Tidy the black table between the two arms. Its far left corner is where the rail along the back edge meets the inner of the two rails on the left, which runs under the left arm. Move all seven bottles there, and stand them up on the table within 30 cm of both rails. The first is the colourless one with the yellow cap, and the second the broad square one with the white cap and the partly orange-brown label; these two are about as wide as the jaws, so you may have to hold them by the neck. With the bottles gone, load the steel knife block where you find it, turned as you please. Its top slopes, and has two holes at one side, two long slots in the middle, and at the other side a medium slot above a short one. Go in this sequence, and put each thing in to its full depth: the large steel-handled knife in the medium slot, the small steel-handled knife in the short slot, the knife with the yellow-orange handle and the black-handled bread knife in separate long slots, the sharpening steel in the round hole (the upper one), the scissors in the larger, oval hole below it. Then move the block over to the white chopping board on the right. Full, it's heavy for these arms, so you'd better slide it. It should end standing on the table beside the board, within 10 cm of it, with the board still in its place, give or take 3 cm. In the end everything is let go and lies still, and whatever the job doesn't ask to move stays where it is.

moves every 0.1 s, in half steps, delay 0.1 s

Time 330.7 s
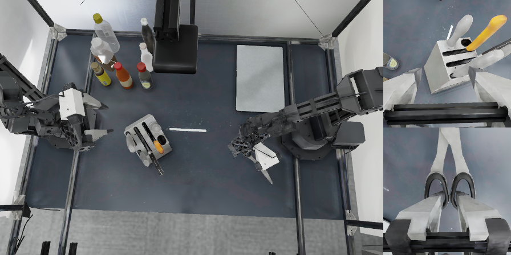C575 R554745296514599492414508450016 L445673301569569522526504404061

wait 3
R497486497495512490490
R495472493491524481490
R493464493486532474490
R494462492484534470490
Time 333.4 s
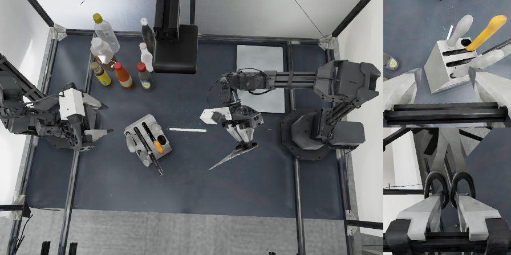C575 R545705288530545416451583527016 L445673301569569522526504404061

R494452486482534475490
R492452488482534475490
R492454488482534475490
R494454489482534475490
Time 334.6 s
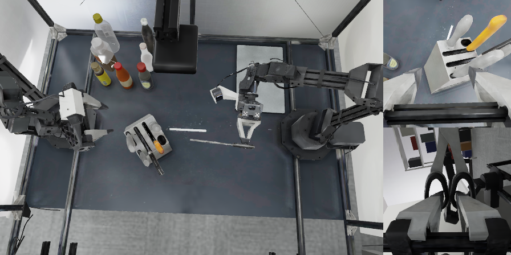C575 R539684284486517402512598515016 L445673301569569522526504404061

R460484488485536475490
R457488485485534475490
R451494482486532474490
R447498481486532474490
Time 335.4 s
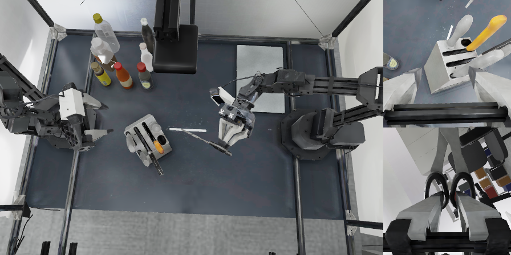C575 R521681281449514415546588487016 L445673301569569522526504404061

R437488486478530477490
R433482488476530478490
R432478489472528480490
R430474488471528482490
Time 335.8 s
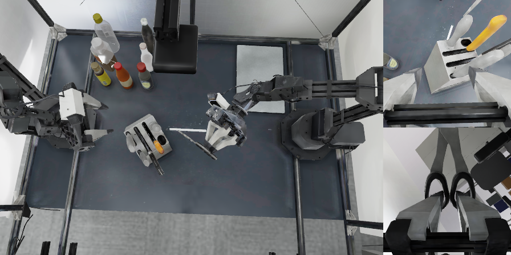C575 R511679280435513425555576466016 L445673301569569522526504404061

R430472490468526484490
R429468492467526486490
R432468492468526487490
R440470491473522489490
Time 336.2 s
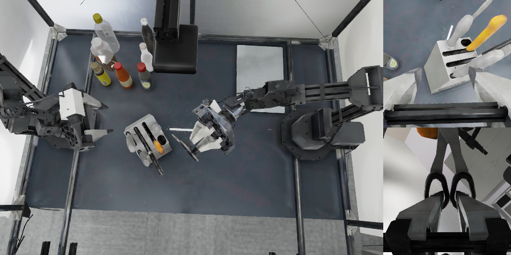C575 R498674279423507437554559440016 L445673301569569522526504404061

R454478491478516491490
R461484492483512492490
R466486493484510494490
R471490493486508495490
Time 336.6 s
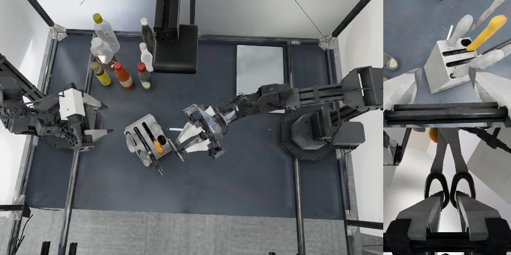C575 R489671279416504446550546427016 L445673301569569522526504404061

R483492489493504499490
R490498491
R494504495
R494508495
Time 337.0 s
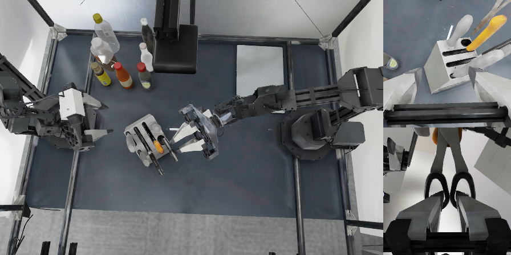C575 R486671280414503449548541422016 L445673301569569522526504404061

R494510497501498501490
R494514500
R497512500
R497508500
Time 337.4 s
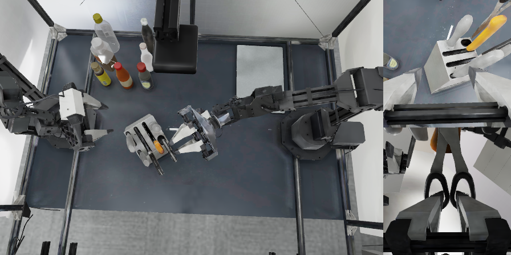C575 R486673279415503448548541423016 L445673301569569522526504404061

R499504501
R500506500
R500504497
R500506497
R499504499
hold
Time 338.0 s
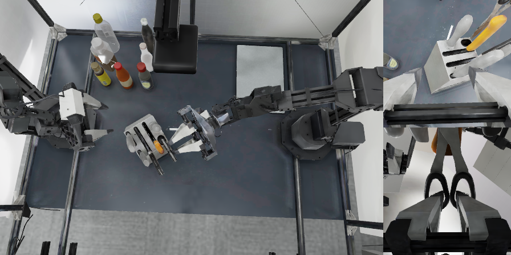C575 R485673280415503448548541423016 L445673301569569522526504404061

hold
hold
R503506500500500503490
R507512501502500504490
R506510500
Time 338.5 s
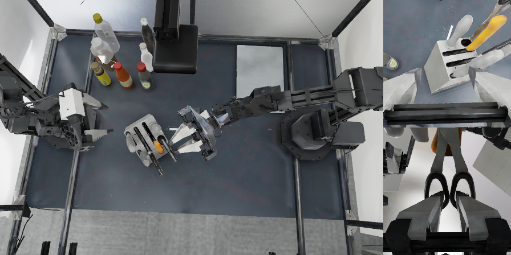C575 R486674279415502448548543423016 L445673301569569522526504404061

R501514501
R499514504
R497516506
R498514509
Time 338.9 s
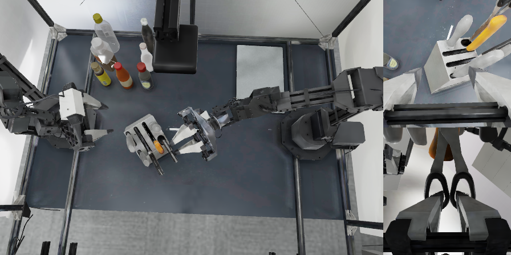C575 R486676280415501447548544424016 L445673301569569522526504404061

R496518507
R498512509
R498514509
R497516506
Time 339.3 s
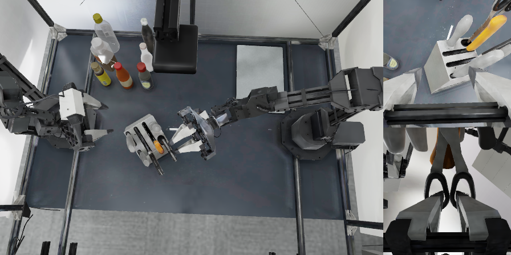C575 R485678281415501447548544424016 L445673301569569522526504404061

R497516506
R497518506
R499512507
R500508503
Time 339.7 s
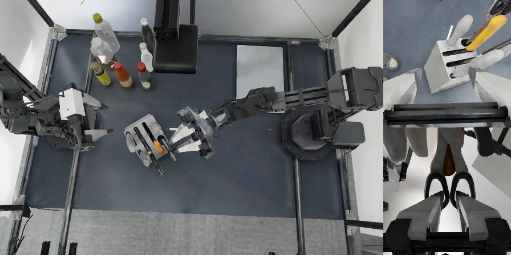C575 R485680281415501447548544424016 L445673301569569522526504404061

R500504503
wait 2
R499514507
R496522510
R491544519
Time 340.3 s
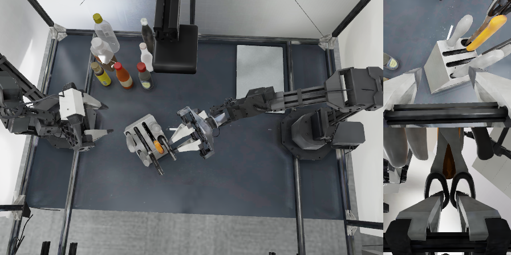C575 R484682282415501447548544424016 L445673301569569522526504404061

R487558523
R486562528
R488554525
R491540519
